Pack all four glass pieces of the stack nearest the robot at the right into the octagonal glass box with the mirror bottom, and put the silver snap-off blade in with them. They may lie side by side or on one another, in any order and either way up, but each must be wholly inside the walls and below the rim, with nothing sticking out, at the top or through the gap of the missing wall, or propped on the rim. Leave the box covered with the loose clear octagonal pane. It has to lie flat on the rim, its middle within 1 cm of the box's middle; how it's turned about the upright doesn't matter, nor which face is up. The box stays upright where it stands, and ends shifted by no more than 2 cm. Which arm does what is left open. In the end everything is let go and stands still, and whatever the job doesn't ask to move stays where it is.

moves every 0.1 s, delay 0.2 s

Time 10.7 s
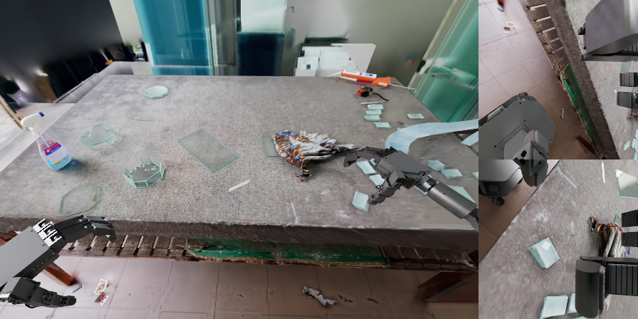C544 R608642376463593505498504400124e642614261 L410632305535593493516501599123e412628217 E500543

R501496501 L497501499 B519492500
R500495502 L498501499 B519493500
R500495502 L498501500 B519493500
R501495502 L498502500 B519493500
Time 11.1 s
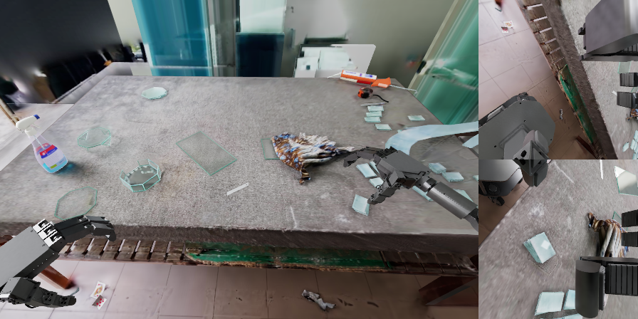C543 R605644374463593505498504400124e638616259 L407635305535593493517501599123e408631217 E500543

R501495501 L498502499 B518492500
R501495501 L498501499 B518492500
R501496502 L498501499 B518492500
R500496502 L498501500 B518493500
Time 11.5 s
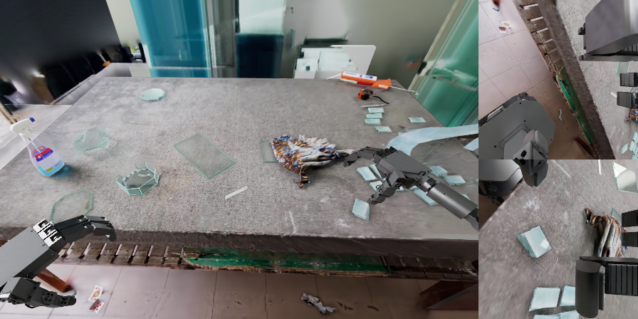C544 R603643376463593504500504400124e639615261 L407634303535593494515501599123e409630215 E500543

R500495502 L498501500 B519493500
R501495501 L498501499 B519493500
R501495501 L497501499 B519493500
R501496502 L497501499 B519492500
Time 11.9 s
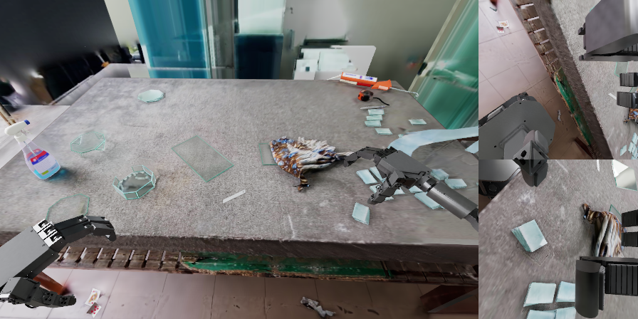C543 R606641379463593504499504400124e642613264 L410632306535593494515501599123e412628218 E500543

R501495502 L498501499 B518492500
R500495501 L498502500 B518492500
R500495501 L498502500 B518493501
R501495502 L498501499 B518493500
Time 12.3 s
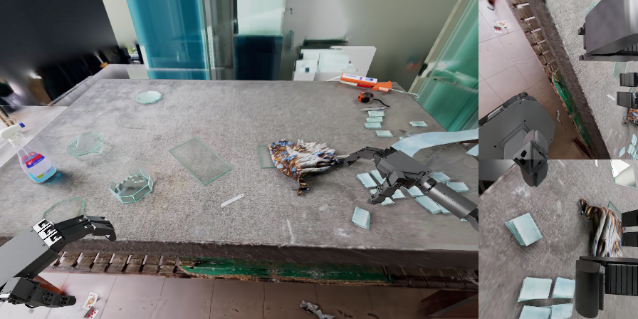C544 R605648370463593505498504400124e639619255 L408638300535593493516501599123e409634212 E500543

R501496502 L498501499 B519493500
R501496502 L498501500 B519493500
R501495501 L498501500 B519493500
R500495501 L498501499 B519493500
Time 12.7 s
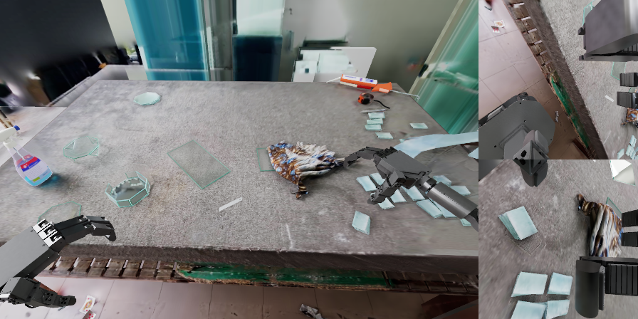C544 R605644373463593505498504400124e639616258 L407635302535593493516501599123e408630215 E500543

R500495502 L497501499 B518492500
R501495502 L498501499 B518492500
R501495502 L498501499 B518492500
R501496501 L498502500 B518493500
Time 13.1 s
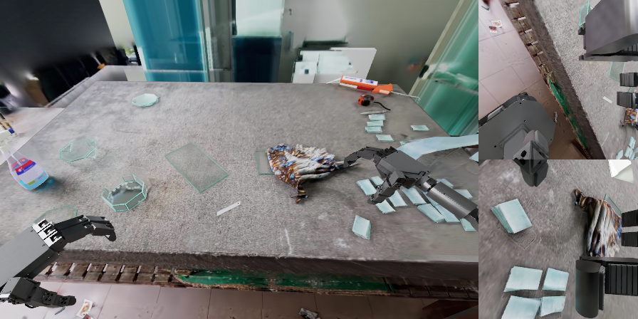C544 R606645374463593505497504400124e639617258 L408636305535593493517501599123e409632217 E500543

R501495501 L498502500 B519493500
R500495502 L498501499 B519493500
R500496502 L497501499 B519493500
R501495501 L498501499 B518492500
